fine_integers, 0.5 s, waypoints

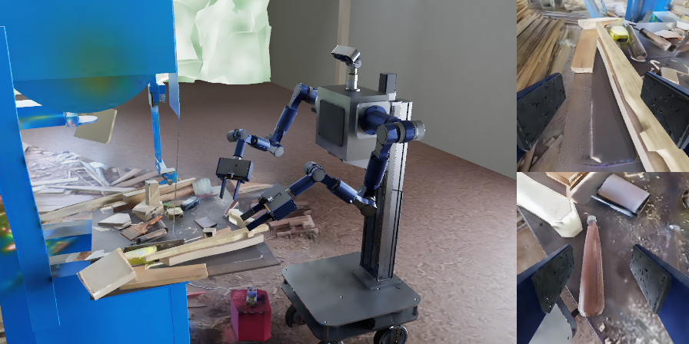R 520 -113 68, 40 50 -77, 78 -63 0, 56. L 566 294 141, 86 -6 -50, -7 -100 1, 72. Camera 1030 1677 860, -32 -88 -34, -94 34 0
52000,-11289,6828,-24451,-11641,-8836,5610,56648,29442,14125,26868,-841,15527,7159

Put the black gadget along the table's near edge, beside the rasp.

64359,-23923,7960,-26708,-10397,-8820,6104,56709,29154,14214,26861,-847,15439,7190
